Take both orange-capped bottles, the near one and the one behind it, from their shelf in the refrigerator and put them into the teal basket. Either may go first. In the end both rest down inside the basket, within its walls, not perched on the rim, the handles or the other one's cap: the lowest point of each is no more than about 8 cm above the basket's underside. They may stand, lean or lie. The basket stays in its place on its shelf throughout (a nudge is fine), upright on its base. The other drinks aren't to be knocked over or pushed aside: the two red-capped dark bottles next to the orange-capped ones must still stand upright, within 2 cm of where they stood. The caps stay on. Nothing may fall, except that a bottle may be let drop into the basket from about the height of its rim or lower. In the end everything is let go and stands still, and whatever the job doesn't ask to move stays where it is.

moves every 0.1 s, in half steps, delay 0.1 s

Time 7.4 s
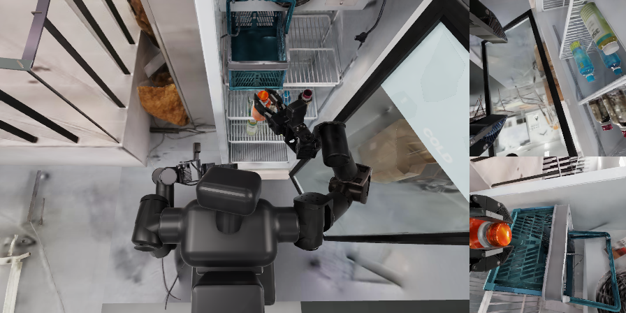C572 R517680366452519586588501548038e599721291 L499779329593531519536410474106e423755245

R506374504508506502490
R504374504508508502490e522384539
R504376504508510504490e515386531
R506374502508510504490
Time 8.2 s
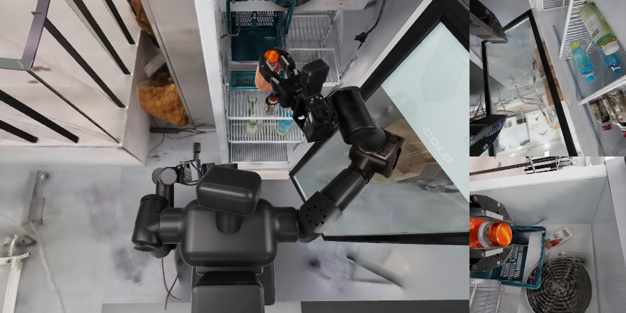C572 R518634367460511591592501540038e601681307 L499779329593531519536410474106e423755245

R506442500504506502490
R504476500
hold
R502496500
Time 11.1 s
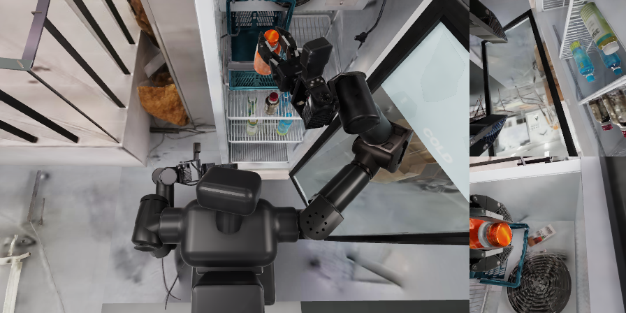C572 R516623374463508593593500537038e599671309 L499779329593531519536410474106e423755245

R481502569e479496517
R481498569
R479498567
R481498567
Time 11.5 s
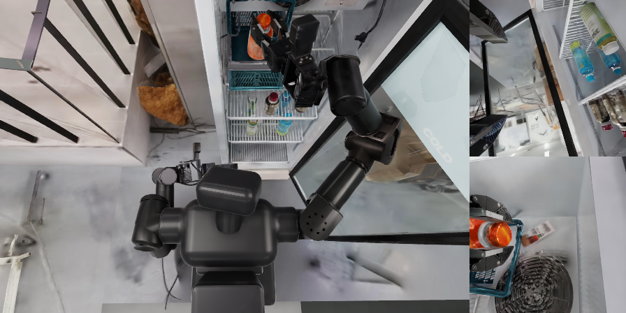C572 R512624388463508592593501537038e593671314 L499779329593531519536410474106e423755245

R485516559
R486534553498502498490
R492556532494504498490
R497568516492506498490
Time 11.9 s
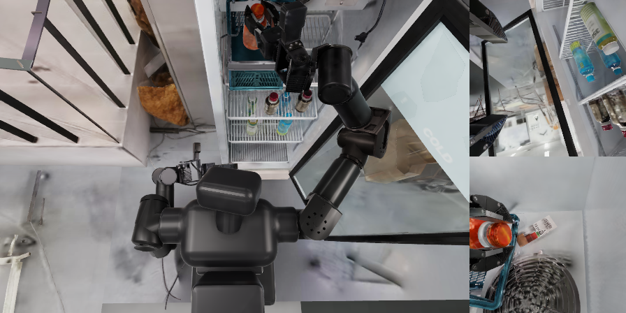C572 R509628399464509593593500536038e589672317 L499779329593531519536410474106e423755245

R499570512490506496490
R499570516490506496490
R499566524490508498490
R497566530490508496490
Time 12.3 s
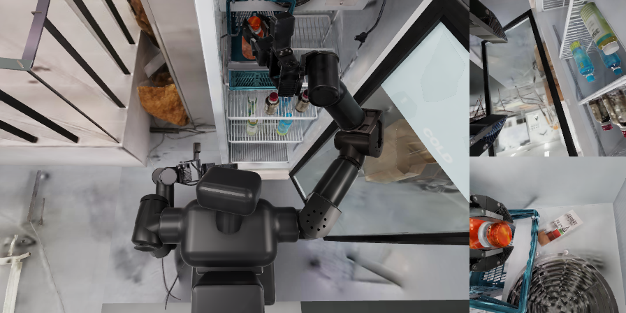C572 R508642403469517594595500532038e588677318 L499779329593531519536410474106e423755245

R497538520494504498490
R499530522494504500490e484516511
R499528526494504500490e482514511
R497536526492504498490
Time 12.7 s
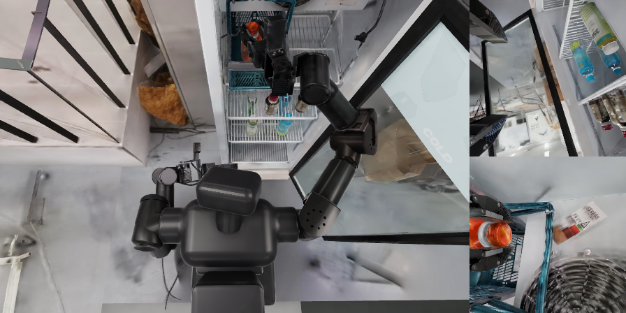C572 R508651407472522594596500528038e586680320 L499779329593531519536410474106e423755245

R501520516
R499514514
R499510518
R499512518498502500490
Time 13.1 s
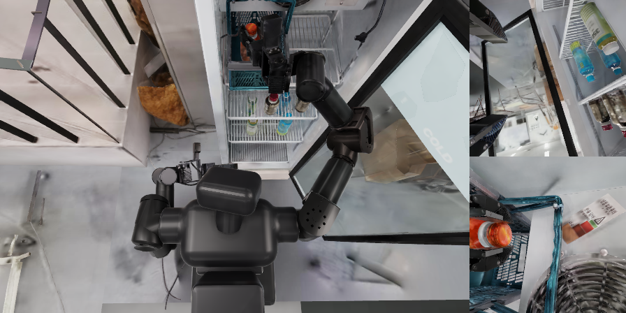C572 R507655411474524593596500527038e584682321 L499779329593531519536410474106e423755245

R499510514
R499506512
R499506512498500500490
R499508512
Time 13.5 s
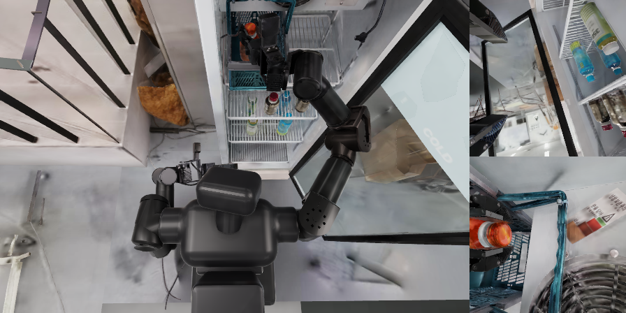C572 R507657414475526593597500526038e583682321 L499779329593531519536410474106e423755245

R500504510
R500498504
hold
hold
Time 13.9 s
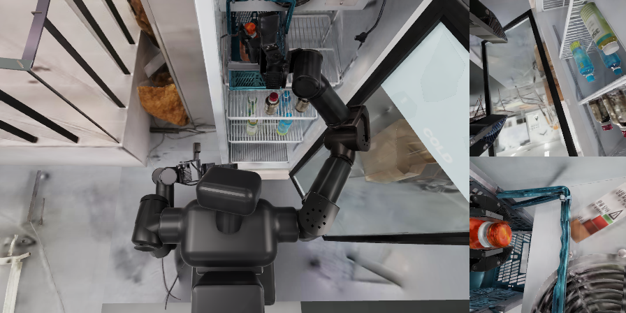C572 R507659416475527593597500526038e582682322 L499779329593531519536410474106e423755245

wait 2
R500498500500502500517
R500498500500502500517
R500498500500500502515
R500502500500500500506
R500504500
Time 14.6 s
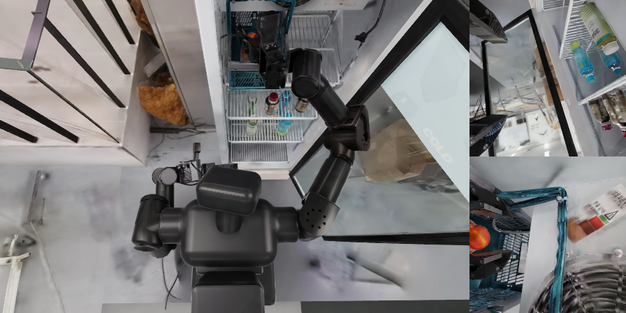C572 R507657416475526593597501525053e582682322 L499779329593531519536410474106e423755245

R502506500
R500506500
R500506500
R509498476
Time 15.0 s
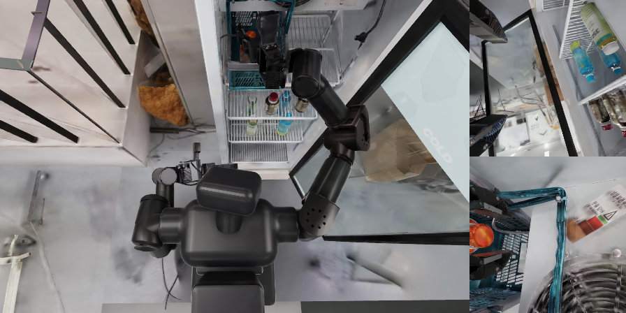C572 R507657416475526593597501525053e582682322 L499779329593531519536410474106e423755245

R514490451
R519484437500496500500
R519488435500494500500
R521492437500494500500
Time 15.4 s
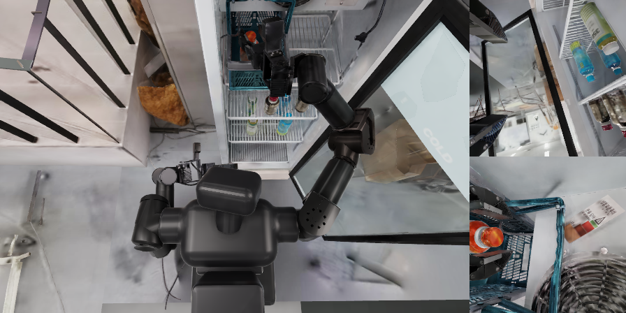C572 R509654406474526593596501527053e586682319 L499779329593531519536410474106e423755245

R517494435502492500500
R519496435502490500500
R519496433500490500500
R519496433500492500500
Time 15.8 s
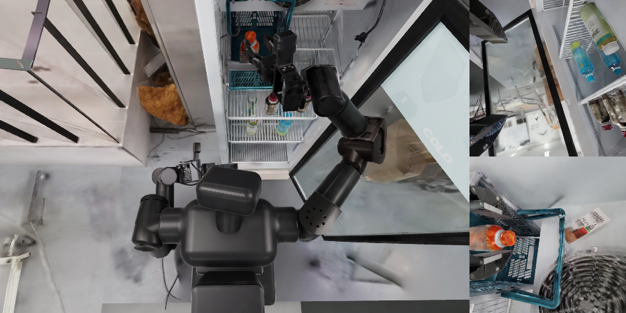C572 R512652392468525591594501533053e594682314 L499779329593531519536410474106e423755245

R519496433502492498500
R519498435502492500500
R519498435502490500500
R517516439502490500500e547506444
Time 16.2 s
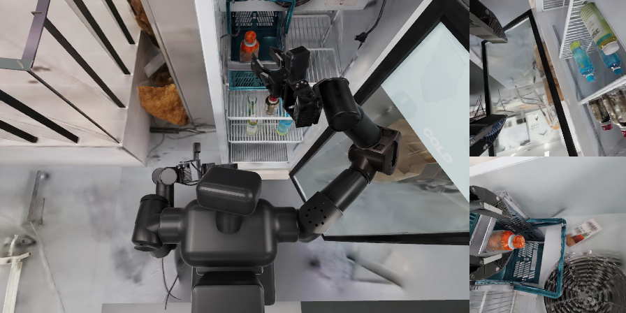C572 R516650379462523589592501539053e602683306 L499779329593531519536410474106e423755245

R517532445502490500500e551516434
R510560463500492500500
R505572482500494500500
R500582494
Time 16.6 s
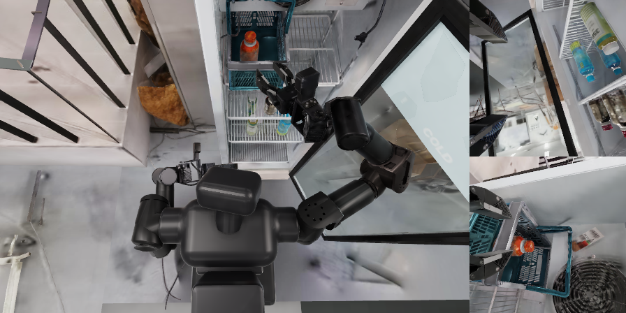C572 R518656370456521587589501545053e611687295 L499779329593531519536410474106e423755245

R500582498498498498500
R500584498498496500500
R500582498
R500584496498500500500
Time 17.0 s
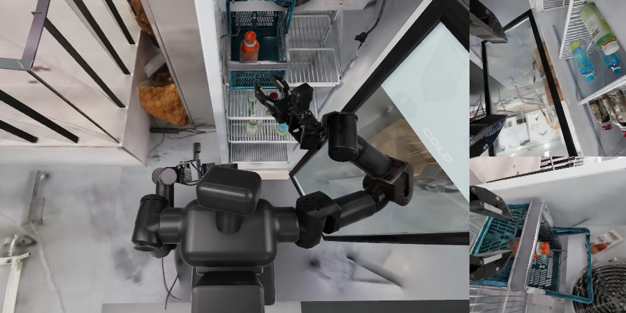C572 R519670370454519587588501547053e615694285 L499779329593531519536410474106e423755245

R500584496
R500586494498500500500
R500584496e500542460
R498586494498500500506e494548466
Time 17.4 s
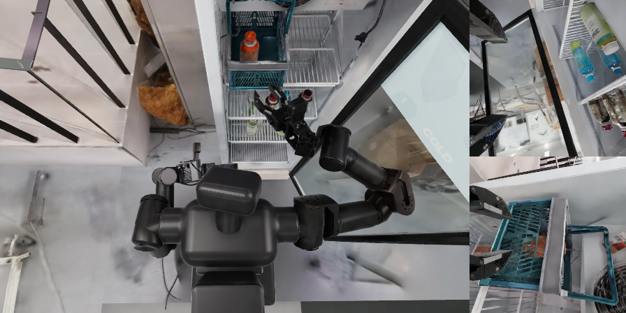C572 R519684370455517587589501546053e617700275 L499779329593531519536410474106e423755245

R498584496498502500506
R496584496496504500507
R494584496498504502500
R492582504498506502500
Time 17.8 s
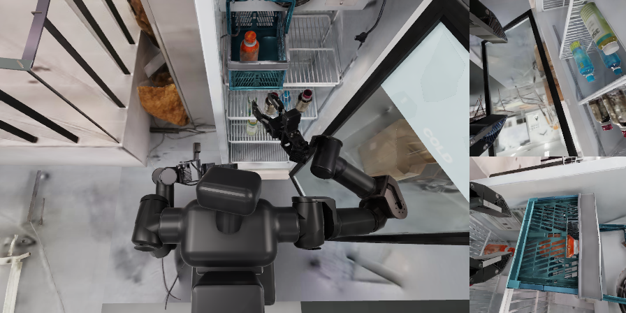C572 R519698370457516589590499543059e615709270 L499779329593531519536410474106e423755245

R492584510498506502500
R491576524500510504500
R490576533500512504500
R486566541502512504500
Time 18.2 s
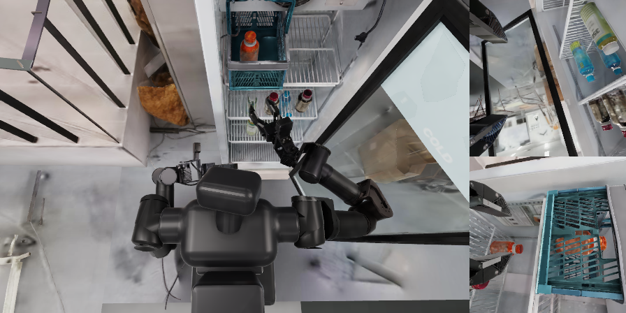C572 R518712374463512592593500537061e609721267 L499779329593531519536410474106e423755245

R486556547504512504500
R484552553504512504500
R485552555504512504500
R485550555504512502500
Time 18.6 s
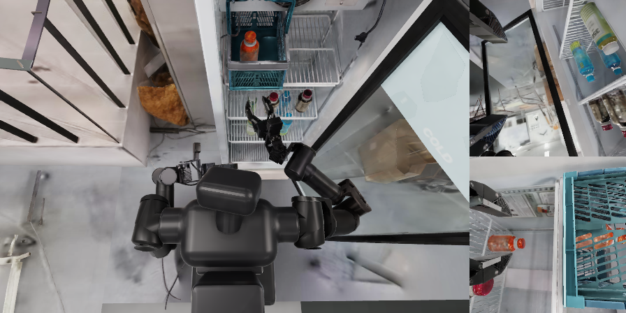C572 R516721385472506596596501528061e598733270 L499779329593531519536410474106e423755245

R485548555504514502500
R485544557504514502500
R485546559504512502500
R487542561502512500500
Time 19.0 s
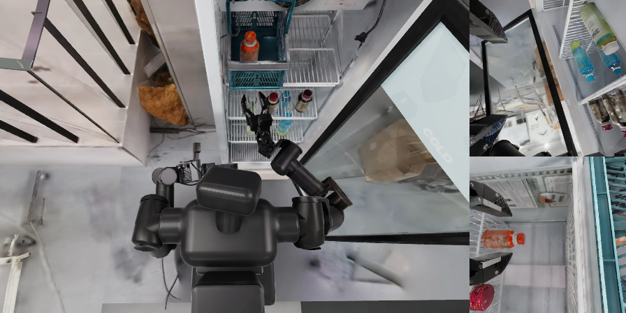C572 R514729396481501598598501519061e586741275 L499779329593531519536410474106e423755245

R487540563500510500500e437524529
R492522538e461516516
R496518534500504500500
R496512540
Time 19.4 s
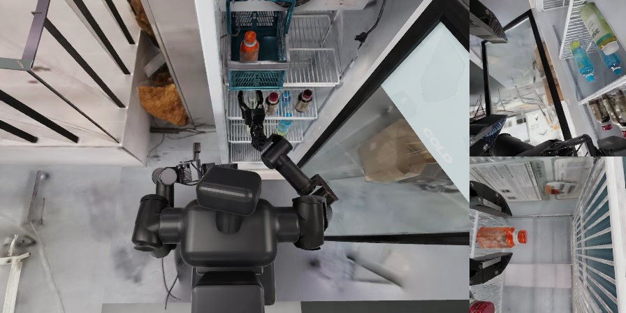C572 R511734406487499599599502513061e576745280 L499779329593531519536410474106e423755245

R494514540
R497510524
R497508518
R495506520
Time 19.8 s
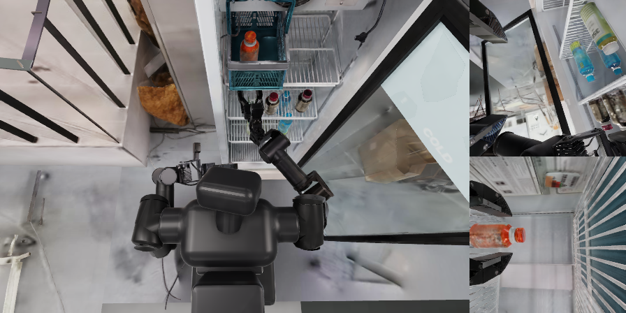C572 R511735413488499599599502512061e573745284 L499779329593531519536410474106e423755245

R495506520500502500500
R497506516
R495508512
R497506514
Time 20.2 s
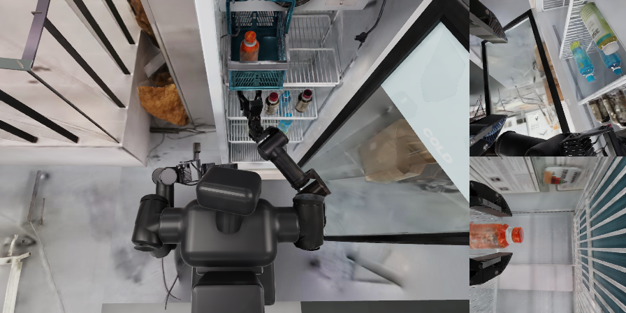C572 R510735417489498599599502511061e570745286 L499779329593531519536410474106e423755245

R495504514
R497506512
R498506504
R498506500
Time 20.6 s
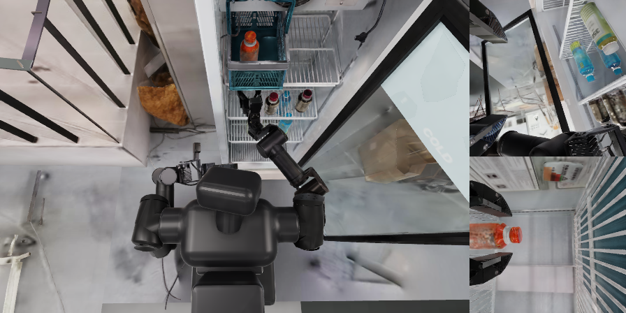C572 R510735419489498599599502511061e569745288 L499779329593531519536410474106e423755245

R498506498
R498506498
R498506498
R498506498
R498506498
R498506498
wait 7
R497500526
R494502550498498498500
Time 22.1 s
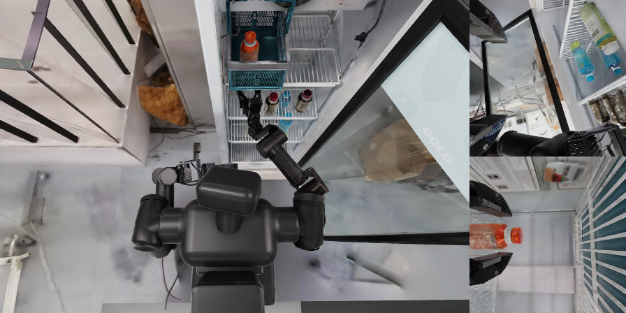C572 R510736420489499599599502511061e568744289 L499779329593531519536410474106e423755245

R495496558
R496494550
R496496542
R499496526
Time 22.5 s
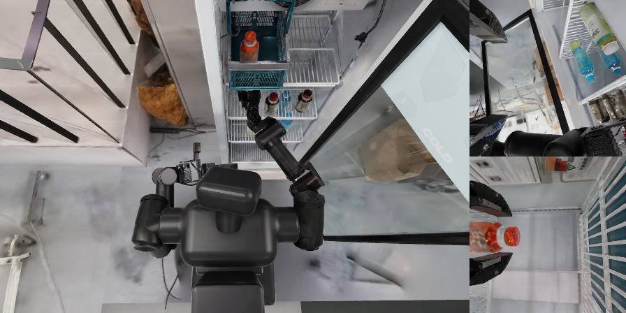C572 R508737429488500599599501512061e564742295 L499779329593531519536410474106e423755245

R499496522
R499496522e501482524
R497494520e503482524
R501494518
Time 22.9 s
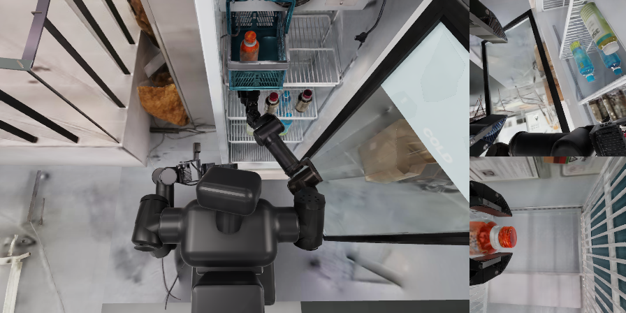C572 R507737434488500599599501512061e562740299 L499779329593531519536410474106e423755245

R499498516
R497496516
R497494516
R499494512e505486516
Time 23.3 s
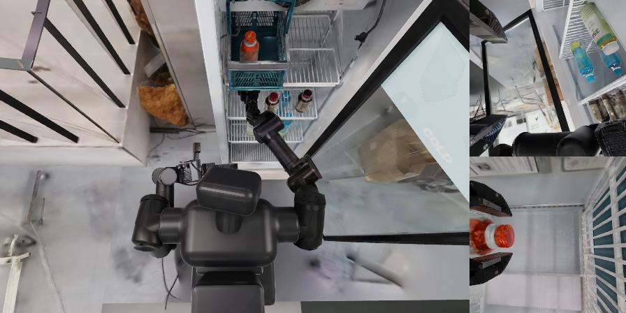C572 R507737437488500599599501512061e562738301 L499779329593531519536410474106e423755245

R500494506500500500460e507488512
R502494504502500498460
R502496502502500498460
R500500502500500500463
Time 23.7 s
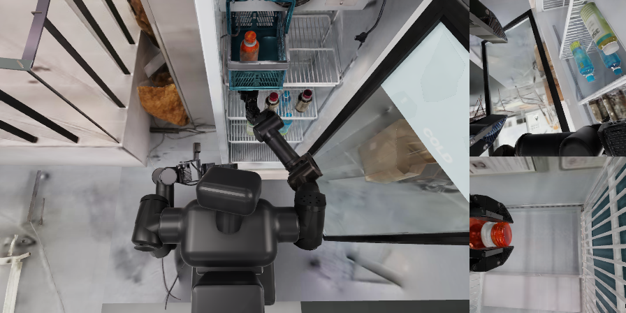C572 R507736438488500599599501512038e562737303 L499779329593531519536410474106e423755245

R500500502500500500464
R502500502500500500464
hold
hold
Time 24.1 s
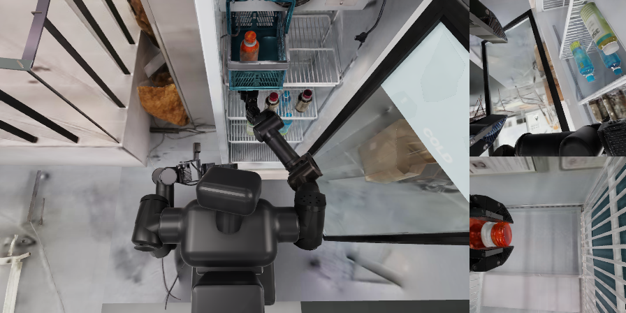C572 R507736438488499599599501512038e563737302 L499779329593531519536410474106e423755245

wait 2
R505488478
R508478456500502500490
R507478438
R503488430
R505488428
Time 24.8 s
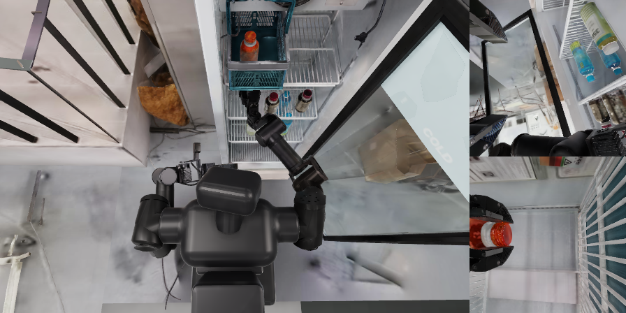C572 R509735429489501599599500511038e568739298 L499779329593531519536410474106e423755245

R505490426
R505488426
R505486428
R505482428500496502490
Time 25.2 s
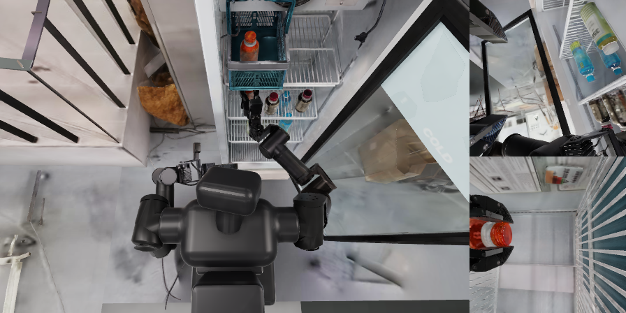C572 R511735415489501599599500511038e576741289 L499779329593531519536410474106e423755245

R507478428498494502490
R511468431500492500490
R511460433500490500490
R511456435498488500490e550482460
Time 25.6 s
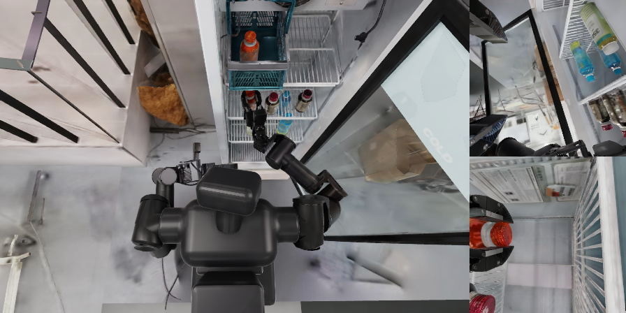C572 R512732401484503599599500516038e586740281 L499779329593531519536410474106e423755245

R511452435496486500490e550476462
R513450437496486500490
R513450437498486498490
R511450437496486498490
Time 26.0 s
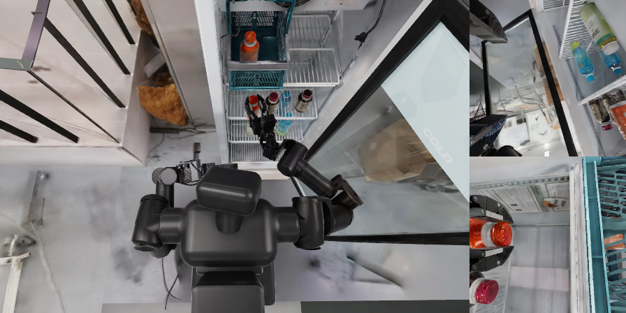C572 R515726388475509596597501525038e597734274 L499779329593531519536410474106e423755245

R511452437496486498490
R513444437496484498490
R511444437496484498490
R509414445498484496490e553414485
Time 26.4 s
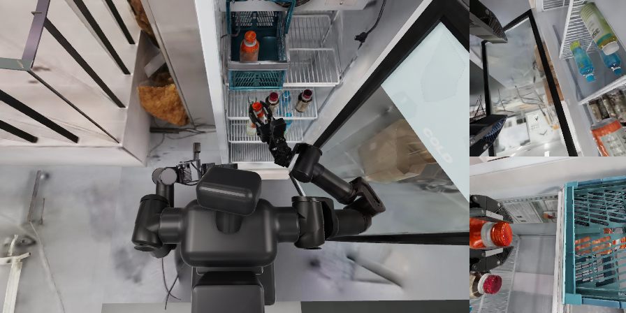C572 R517719375464515592593501536038e609721269 L499779329593531519536410474106e423755245

R508392452496484496490
R507366476502488496490
R502364492504492498490
R502360502508496500490
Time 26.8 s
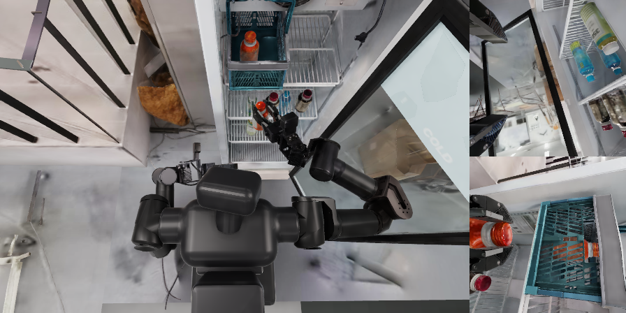C572 R518701367455522587589502545038e617703269 L499779329593531519536410474106e423755245

R504360506508498500490
R504362506508502500490
R504360504510504502490
R500362502512504503490
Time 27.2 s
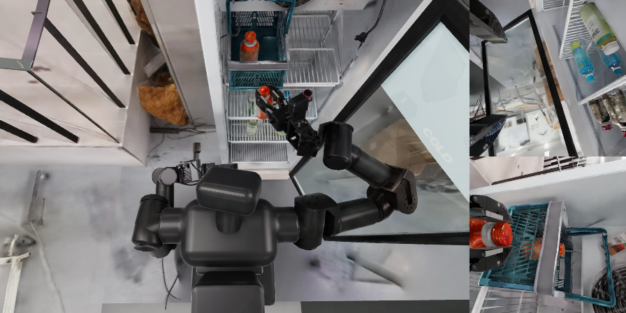C572 R519676367455521587589501546038e617694280 L499779329593531519536410474106e423755245

R500364502512506503490
R500366502510508504490
R500366500510508504490
R500366500512508503490
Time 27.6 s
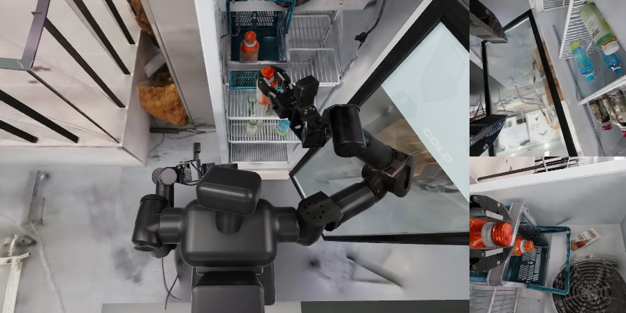C572 R519652368458516589591501542038e611686294 L499779329593531519536410474106e423755245

R500368500510508504490
R500382500508506504490
R502396498508506504490
R502440498506504502490
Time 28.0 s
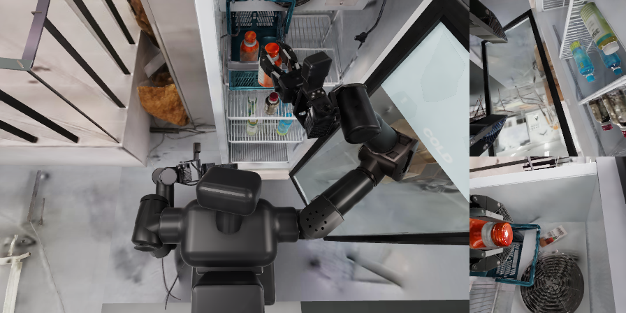C572 R519629368462511592593500538038e604673304 L499779329593531519536410474106e423755245

R500476498e502482494
R500496500e506494492
R504494500
R502494498
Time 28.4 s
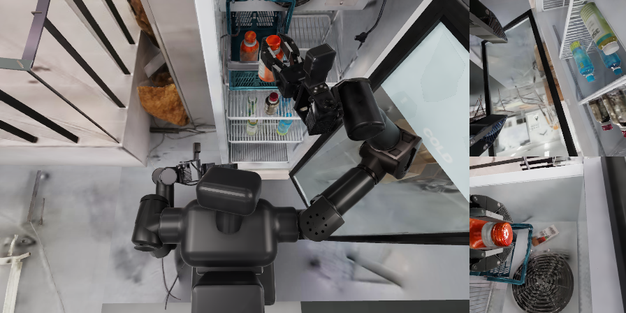C572 R518625368463510592593500537038e603669304 L499779329593531519536410474106e423755245

R502494498
R502494498
R502494498
R502492498
R502494498
R502496498
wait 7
R501498526
R502498552
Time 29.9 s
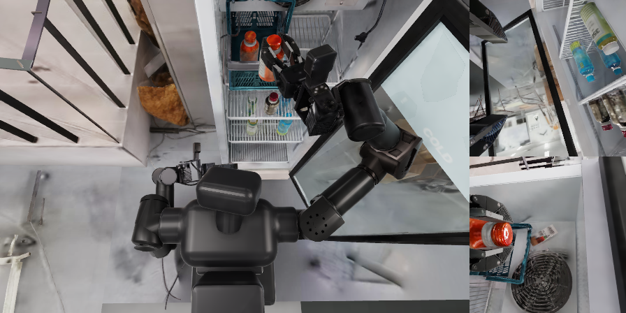C572 R519623368463508593593500537038e603669304 L499779329593531519536410474106e423755245

R503504568
R501508570
R503506570
R501506568498498502490
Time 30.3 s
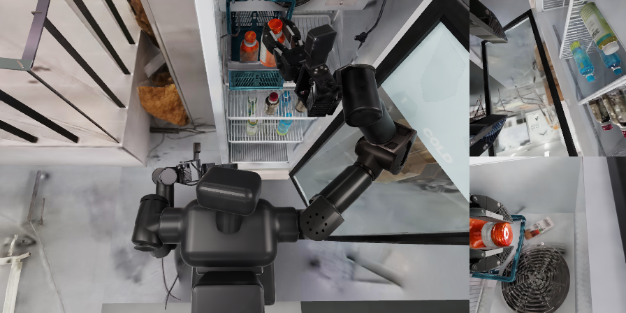C572 R520623381464507593593500536038e600670308 L499779329593531519536410474106e423755245

R501508568
R501510568
R501526560496502500490
R501540554494504500490
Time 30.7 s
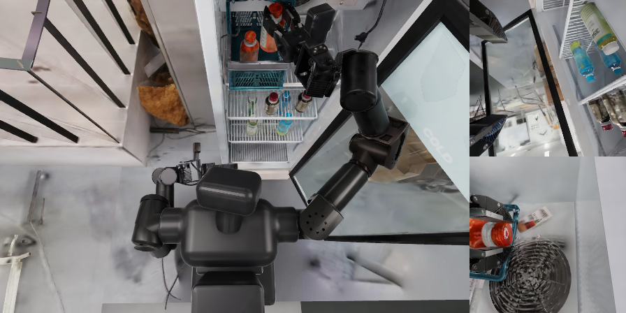C572 R521623395464507593593500536038e597672311 L499779329593531519536410474106e423755245

R496560532492502498490
R495570514492504498490
R496574506492506496490
R496574508492506496490
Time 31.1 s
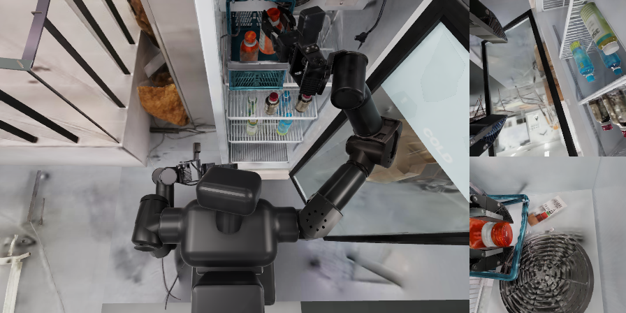C572 R521634401467511594594501533038e597676312 L499779329593531519536410474106e423755245

R496546506494502498490
R496538506494502498490
R498538508494504498490
R496546510494504496490
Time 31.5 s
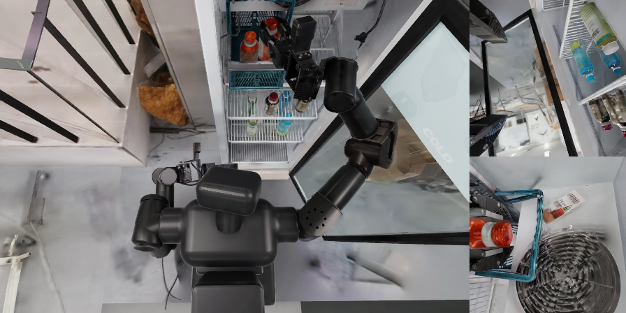C572 R521643402470516594595501530038e597680311 L499779329593531519536410474106e423755245

R496530506
R496522504496502500490
R496522504
R496524504496502498490
